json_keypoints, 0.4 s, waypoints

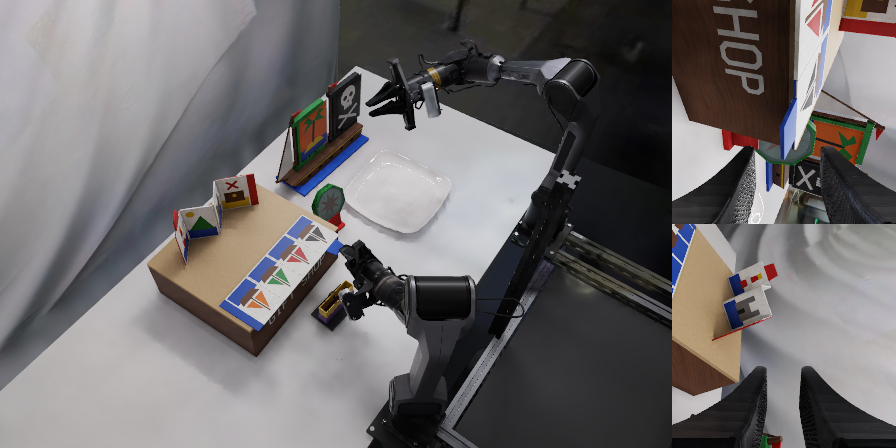R 391 -128 330, 45 88 -15, 44 -8 90, 17. L 281 116 139, 90 -29 -33, 34 0 94, 36. Camera -109 693 1158, 36 -49 -79, -81 -59 0
{"right": {"points": [336.6, -234.0, 347.6, 382.9, -127.1, 313.4, 399.1, -129.9, 346.7]}, "left": {"points": [173.5, 150.5, 178.4, 291.0, 115.8, 165.3, 271.6, 115.5, 112.5]}}

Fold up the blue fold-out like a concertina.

{"right": {"points": [336.6, -233.4, 347.1, 383.4, -126.7, 312.8, 399.8, -129.7, 346.5]}, "left": {"points": [200.9, 148.7, 163.6, 318.0, 112.1, 151.7, 298.9, 111.1, 99.0]}}
